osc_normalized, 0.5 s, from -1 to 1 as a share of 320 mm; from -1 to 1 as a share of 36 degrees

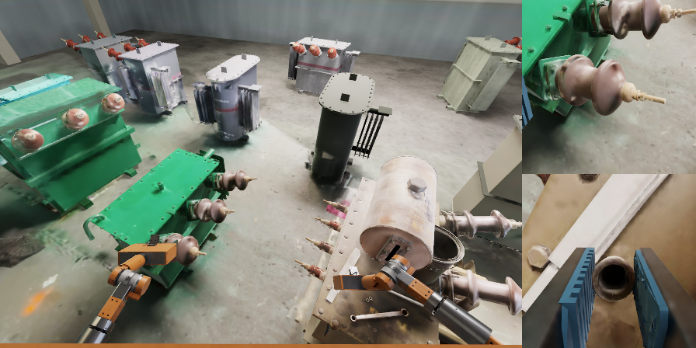R 409 -336 64, 34 0 -94, -2 -100 0, 19. L 522 387 163, 73 0 -69, 1 -100 0, 88. Base. Camera 59 1 969, 73 0 -68, 0 -100 0

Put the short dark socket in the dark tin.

[-0.144, -0.192, 0.042, 0.032, 0.107, 0.094, 1.00, 0.000, 0.000, 0.000, 0.000, 0.000, 0.000, -1.00, 0.000, 0.000, 0.001]
